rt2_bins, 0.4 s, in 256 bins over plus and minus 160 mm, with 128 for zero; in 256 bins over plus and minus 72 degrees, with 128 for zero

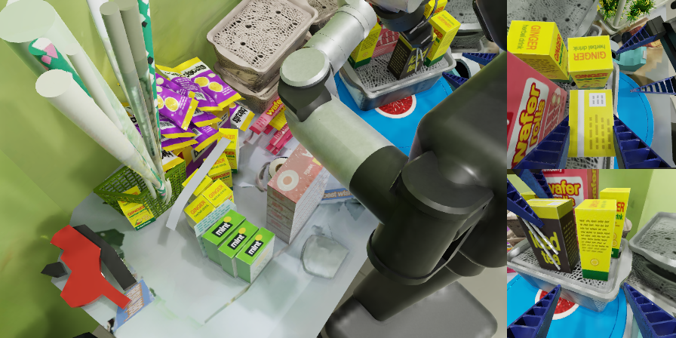R 218 -322 160, 96 8 -26, 8 -100 0, 84. L 306 -249 223, -11 -61 -79, -98 18 0, 48. Camera -19 517 1014, 35 -29 -89, -64 -77 0

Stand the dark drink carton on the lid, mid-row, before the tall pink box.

0 128 128 128 128 128 128 45 128 136 131 128 128 128 106
